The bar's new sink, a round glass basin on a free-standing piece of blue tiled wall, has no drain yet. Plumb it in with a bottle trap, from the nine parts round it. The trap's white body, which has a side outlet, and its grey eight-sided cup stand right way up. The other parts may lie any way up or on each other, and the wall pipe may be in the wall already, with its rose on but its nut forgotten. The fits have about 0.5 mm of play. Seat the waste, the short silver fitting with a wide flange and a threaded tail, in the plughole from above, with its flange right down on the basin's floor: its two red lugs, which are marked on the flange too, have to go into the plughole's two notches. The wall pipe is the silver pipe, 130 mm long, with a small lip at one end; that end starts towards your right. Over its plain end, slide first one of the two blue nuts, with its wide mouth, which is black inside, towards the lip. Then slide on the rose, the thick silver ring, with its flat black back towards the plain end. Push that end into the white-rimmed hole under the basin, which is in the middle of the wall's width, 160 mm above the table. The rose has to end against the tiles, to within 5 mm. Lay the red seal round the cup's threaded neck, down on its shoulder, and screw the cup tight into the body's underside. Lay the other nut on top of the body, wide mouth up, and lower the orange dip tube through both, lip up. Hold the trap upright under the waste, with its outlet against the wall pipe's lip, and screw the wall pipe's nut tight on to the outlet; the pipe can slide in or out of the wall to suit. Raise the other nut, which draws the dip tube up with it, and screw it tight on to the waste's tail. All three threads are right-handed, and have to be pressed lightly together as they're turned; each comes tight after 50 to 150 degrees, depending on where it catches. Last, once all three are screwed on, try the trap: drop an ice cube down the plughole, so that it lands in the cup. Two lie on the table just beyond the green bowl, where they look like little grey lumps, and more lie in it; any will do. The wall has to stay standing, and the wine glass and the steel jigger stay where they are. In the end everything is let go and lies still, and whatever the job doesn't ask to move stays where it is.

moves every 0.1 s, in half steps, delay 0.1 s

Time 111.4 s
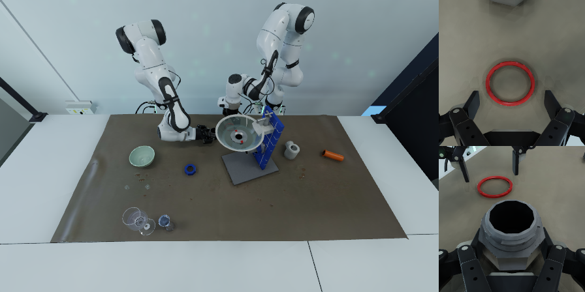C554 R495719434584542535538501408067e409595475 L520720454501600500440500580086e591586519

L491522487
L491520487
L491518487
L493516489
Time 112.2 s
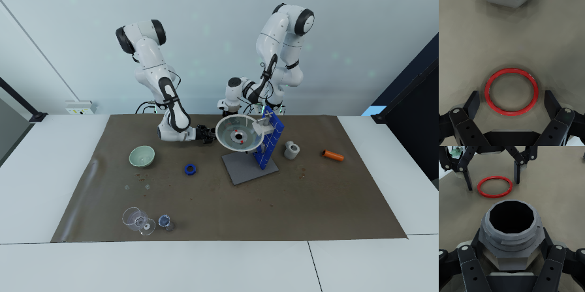C554 R495719434584542535538501408067e409595475 L519724453500600501441499581086e590587514

L498494498
L502496500
L504498502
L504498502
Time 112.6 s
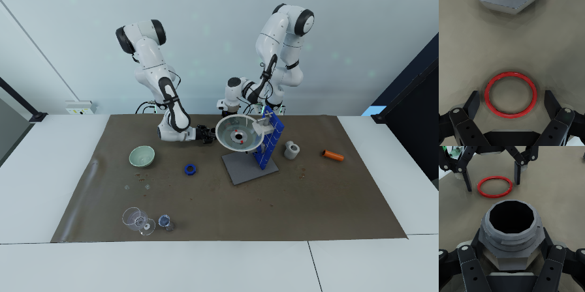C554 R495719434584542535538501408067e409595475 L518724452500600501441499581086e589587513

L504498502
L504498502
L504498502
L504498502
L504498502
L504498502
L502498500
L502496500
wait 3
L502496500498500500493
L502494500498500500493
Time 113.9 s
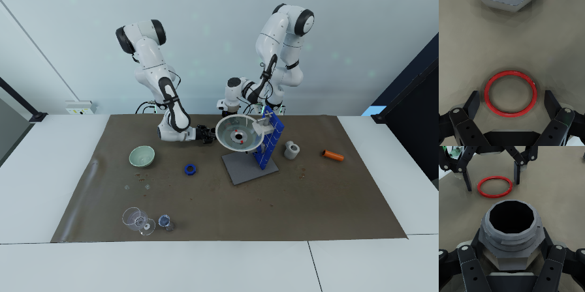C554 R495719434584542535538501408067e409595475 L518724453500600501441499581086e589587513

L502494500498500500487
L502494500500500500493
L502496502500500500489
L500496502500500500494
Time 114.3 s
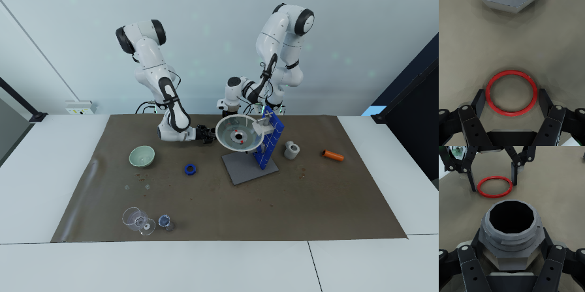C554 R495719434584542535538501408067e409595475 L519723452500600500441500581073e590587514

L500498502500500500460
L500500502500500500460
L500500502500500500460
L498502502502500500460
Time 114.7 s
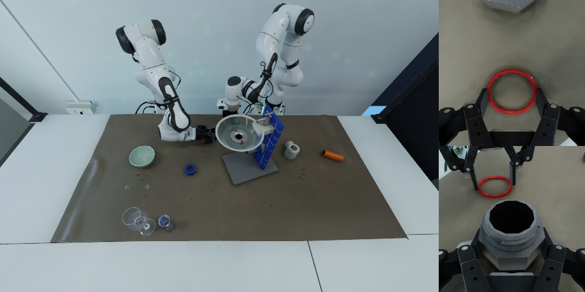C554 R495719434584542535538501408067e409595475 L519722452501600500441500581066e590587515

L498502502502500500460
L498502502500500502460
hold
hold
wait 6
